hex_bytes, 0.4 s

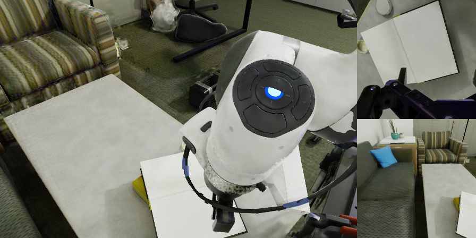R 77 454 298, 0 94 33, -9 33 -94, 89. Camera 756, 0 66 76, 100 0 0

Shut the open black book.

7778EFA0A8C27AE714000
